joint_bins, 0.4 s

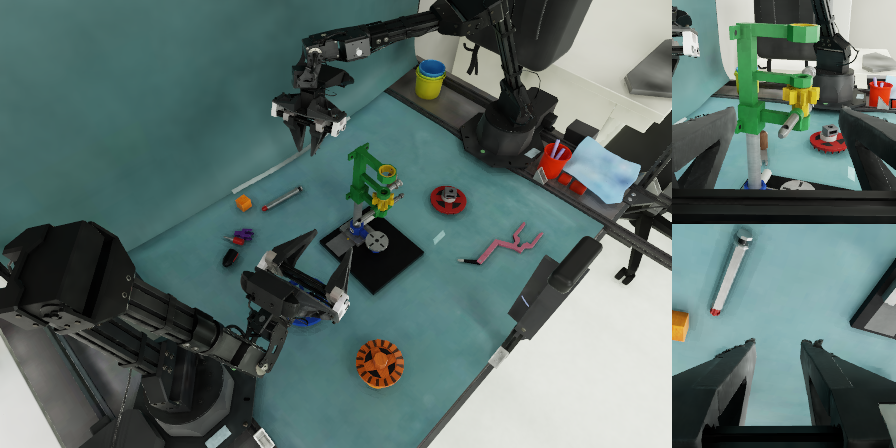R joints -29 27 -21 12 76 130, 219 6 154, -10 22 -97, -95 -32 3, 25. L joints -40 -14 77 -53 -84 22, -29 174 218, 24 -96 17, -97 -24 0, 62. Camera -332 450 824, 43 -42 -80, -69 -72 0

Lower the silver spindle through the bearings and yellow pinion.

122 145 125 125 117 173 93 128 128 128 128 128 128 241
